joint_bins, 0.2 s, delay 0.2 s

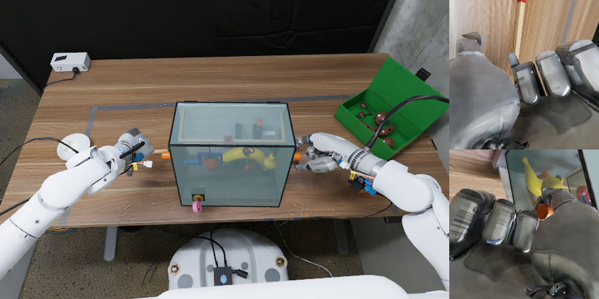R joints -94 -39 24 -141 -10 -7 37, 378 -168 208, 0 57 -82, -100 8 6, 0, tips -53 -161 223, -54 -164 223, -28 -145 132, -7 -147 129, 13 -153 122. L joints 63 66 9 -129 62 -13 -47, 456 283 100, 17 59 -79, 92 -39 -9, 45, tips -71 140 219, -71 197 220, -33 152 123, -12 153 120, 8 160 113. Camera 33 31 868, 51 -3 -86, -7 -100 0

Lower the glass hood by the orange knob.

131 128 124 134 127 133 125 0 128 128 128 128 128 128 128 128 128 128 128 128 128 128 128 128 128 128 128 128 128 128 126 128 128 128 128 128 128 128 128 128 128 128 128 128 128 128
